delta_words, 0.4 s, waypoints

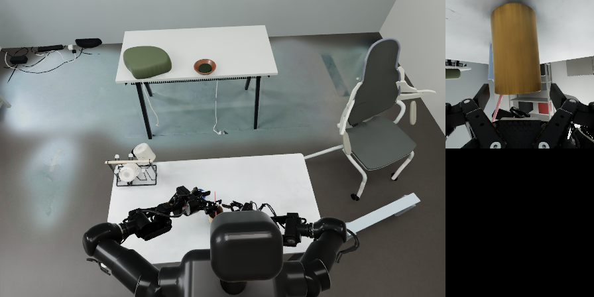R -19 1197 416, -83 41 38, -45 -7 -89, 87. L -31 1134 469, 74 48 47, 65 -32 -69, 76. Camera 1308, 0 84 54, 100 0 0

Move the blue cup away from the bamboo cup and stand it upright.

R right 18 up 70 away 23 tipnear 21 cw 9 tipright 11 open 1 L left 77 down 23 away 4 tipaway 13 cw 1 tipleft 2 open 11
